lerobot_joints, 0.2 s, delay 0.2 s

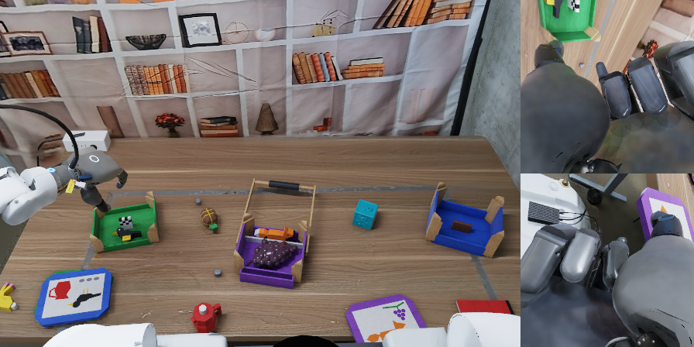R joints -118 -22 28 -128 55 -46 9, 209 -257 9, 44 89 -13, 5 12 99, 42, tips -63 -139 232, -62 -192 232, -28 -136 138, -7 -141 132, 7 -152 120. L joints 62 66 -14 -101 45 -36 -20, 546 383 228, 29 21 -93, 93 -28 23, 50, tips -70 137 222, -70 198 222, -32 148 126, -15 158 120, 5 162 111. Camera -182 47 963, 73 -2 -68, -4 -100 -1
{"right_j1.pos": -118.1, "right_j2.pos": -21.7, "right_j3.pos": 27.9, "right_j4.pos": -128.1, "right_j5.pos": 55.0, "right_j6.pos": -46.1, "right_j7.pos": 9.2, "right_grip.pos": 44, "right_thumb_x.pos": -63.1, "right_thumb_y.pos": -138.5, "right_thumb_z.pos": 232.4, "right_index_x.pos": -62.1, "right_index_y.pos": -192.2, "right_index_z.pos": 232.0, "right_middle_x.pos": -28.2, "right_middle_y.pos": -136.2, "right_middle_z.pos": 137.7, "right_ring_x.pos": -6.8, "right_ring_y.pos": -140.8, "right_ring_z.pos": 132.4, "right_little_x.pos": 6.8, "right_little_y.pos": -152.2, "right_little_z.pos": 120.4, "left_j1.pos": 62.1, "left_j2.pos": 66.1, "left_j3.pos": -13.9, "left_j4.pos": -101.5, "left_j5.pos": 45.4, "left_j6.pos": -36.3, "left_j7.pos": -19.5, "left_grip.pos": 53, "left_thumb_x.pos": -69.9, "left_thumb_y.pos": 137.2, "left_thumb_z.pos": 222.4, "left_index_x.pos": -70.0, "left_index_y.pos": 198.3, "left_index_z.pos": 221.9, "left_middle_x.pos": -31.6, "left_middle_y.pos": 148.0, "left_middle_z.pos": 125.5, "left_ring_x.pos": -15.5, "left_ring_y.pos": 157.6, "left_ring_z.pos": 120.3, "left_little_x.pos": 4.6, "left_little_y.pos": 161.9, "left_little_z.pos": 111.2}

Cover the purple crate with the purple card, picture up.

{"right_j1.pos": -117.0, "right_j2.pos": -20.6, "right_j3.pos": 27.7, "right_j4.pos": -127.3, "right_j5.pos": 55.9, "right_j6.pos": -46.6, "right_j7.pos": 7.9, "right_grip.pos": 43, "right_thumb_x.pos": -63.2, "right_thumb_y.pos": -138.3, "right_thumb_z.pos": 232.4, "right_index_x.pos": -62.3, "right_index_y.pos": -192.6, "right_index_z.pos": 232.1, "right_middle_x.pos": -28.2, "right_middle_y.pos": -136.2, "right_middle_z.pos": 137.6, "right_ring_x.pos": -6.8, "right_ring_y.pos": -140.8, "right_ring_z.pos": 132.4, "right_little_x.pos": 6.8, "right_little_y.pos": -152.2, "right_little_z.pos": 120.4, "left_j1.pos": 62.1, "left_j2.pos": 66.1, "left_j3.pos": -13.9, "left_j4.pos": -101.5, "left_j5.pos": 45.4, "left_j6.pos": -36.3, "left_j7.pos": -19.5, "left_grip.pos": 55, "left_thumb_x.pos": -69.9, "left_thumb_y.pos": 137.4, "left_thumb_z.pos": 222.4, "left_index_x.pos": -69.7, "left_index_y.pos": 197.6, "left_index_z.pos": 221.9, "left_middle_x.pos": -31.6, "left_middle_y.pos": 148.0, "left_middle_z.pos": 125.5, "left_ring_x.pos": -15.5, "left_ring_y.pos": 157.7, "left_ring_z.pos": 120.2, "left_little_x.pos": 4.6, "left_little_y.pos": 161.9, "left_little_z.pos": 111.2}
